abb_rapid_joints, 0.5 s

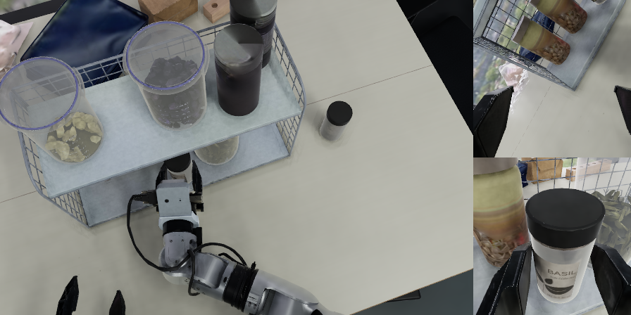R joints -52 12 37 40 31 3 -66, 406 15 82, 94 -27 -22, -28 -96 0, 43. L joints 15 100 -33 -35 -14 -9 43, 245 189 115, 92 -31 -23, -36 -48 -80, 79. Camera 128 7 846, 32 -11 -94, -32 -95 0
T_ROB_R: MoveAbsJ [-52.4,11.6,37.3,40.3,31.4,2.6,-65.7], vmax, fine, tool0;
T_ROB_R: g_MoveTo 42.7;
T_ROB_L: MoveAbsJ [15.1,99.9,-33.3,-34.7,-14.0,-8.5,43.3], vmax, fine, tool0;
T_ROB_L: g_MoveTo 78.9;

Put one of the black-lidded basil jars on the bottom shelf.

T_ROB_R: MoveAbsJ [-56.5,14.4,34.1,55.5,30.8,-6.0,-63.1], vmax, fine, tool0;
T_ROB_R: g_MoveTo 30.8;
T_ROB_L: MoveAbsJ [15.1,99.9,-33.2,-34.7,-14.0,-8.5,43.3], vmax, fine, tool0;
T_ROB_L: g_MoveTo 79.7;
